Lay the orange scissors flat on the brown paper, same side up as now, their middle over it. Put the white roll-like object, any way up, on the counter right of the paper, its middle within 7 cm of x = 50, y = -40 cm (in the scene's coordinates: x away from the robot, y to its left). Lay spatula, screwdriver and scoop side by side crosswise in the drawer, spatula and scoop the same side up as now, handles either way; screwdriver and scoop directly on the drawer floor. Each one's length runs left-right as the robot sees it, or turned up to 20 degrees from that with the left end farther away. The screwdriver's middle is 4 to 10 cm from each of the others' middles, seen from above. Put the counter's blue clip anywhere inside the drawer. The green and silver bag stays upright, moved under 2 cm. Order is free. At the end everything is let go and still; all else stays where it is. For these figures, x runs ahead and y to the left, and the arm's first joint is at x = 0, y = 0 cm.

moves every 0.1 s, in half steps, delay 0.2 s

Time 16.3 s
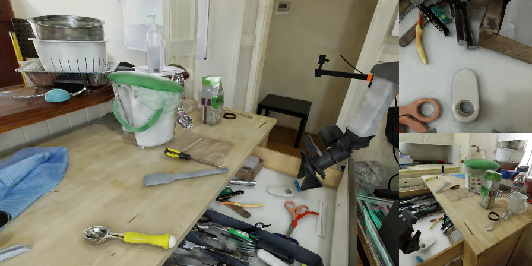C527 R599642428431571515522501597073

R429518537506506498500
R448522544508510498500
R460532544508512498500
R479536537508514498500
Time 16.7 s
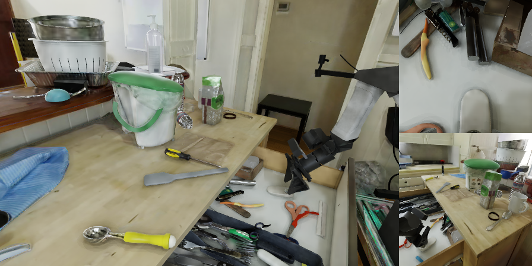C527 R587646428430571510517503599073

R489534528506514498500
R495524524508512500500
R495514528510510500500
R495508528510510502500
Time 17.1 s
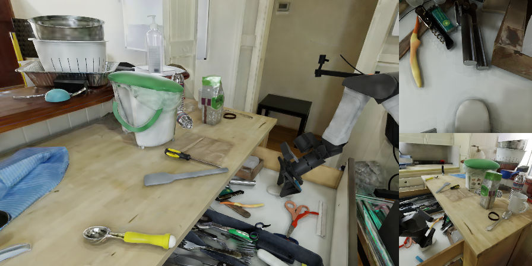C527 R583652430431571510518504598073

R497506526510508500500
R497504524510508500500
R499502524510508500500
R499500524510508500500
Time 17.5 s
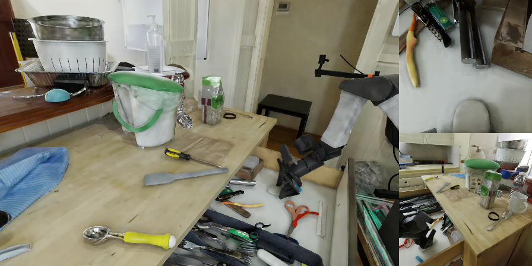C527 R583654430431571511519504598073

R499500522510508500500
R499500522508508500500
R499500522508508500500
R501500518506508500500
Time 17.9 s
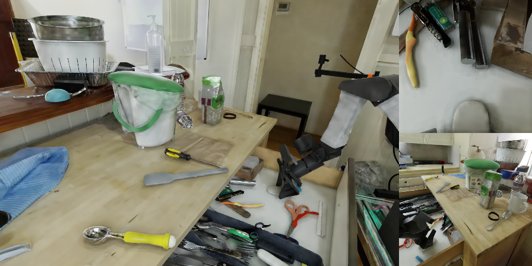C527 R583654431430571511519503598073

R500498512504506500500
R500498508
hold
hold
